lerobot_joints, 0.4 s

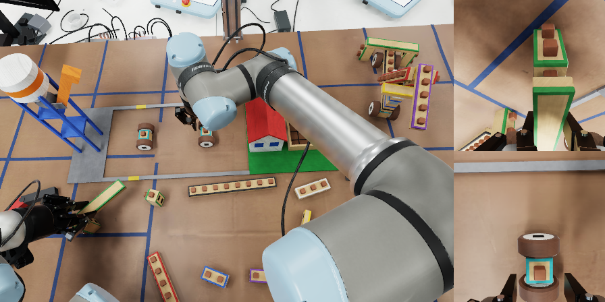R joints 117 -47 70 -114 -90 25, 612 86 75, 0 0 -100, 3 -100 0, 48. L joints -38 -68 -151 -54 57 278, 363 377 97, 39 -39 -83, 70 71 0, 31. Camera 192 -19 828, 41 5 -91, 0 -100 -5
{"right_j1.pos": 117.0, "right_j2.pos": -47.3, "right_j3.pos": 69.8, "right_j4.pos": -114.0, "right_j5.pos": -89.9, "right_j6.pos": 25.3, "right_grip.pos": 55, "left_j1.pos": -38.1, "left_j2.pos": -68.5, "left_j3.pos": -151.5, "left_j4.pos": -53.9, "left_j5.pos": 56.5, "left_j6.pos": 277.8, "left_grip.pos": 35}

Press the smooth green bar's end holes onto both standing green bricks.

{"right_j1.pos": 117.0, "right_j2.pos": -47.3, "right_j3.pos": 69.8, "right_j4.pos": -114.0, "right_j5.pos": -89.9, "right_j6.pos": 25.3, "right_grip.pos": 55, "left_j1.pos": -38.1, "left_j2.pos": -69.5, "left_j3.pos": -152.1, "left_j4.pos": -52.4, "left_j5.pos": 56.5, "left_j6.pos": 277.8, "left_grip.pos": 0}
